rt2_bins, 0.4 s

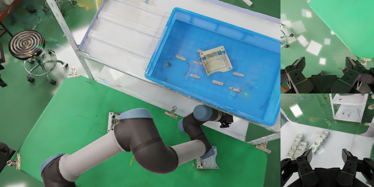R 747 -757 8, 47 -58 -67, -87 -44 -23, 63. L 329 251 324, -1 -1 -100, -65 -76 1, 85. Camera 197 -480 1135, 37 18 -91, 44 -90 0

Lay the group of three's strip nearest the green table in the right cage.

0 171 111 115 157 147 113 65 128 128 128 128 128 128 0
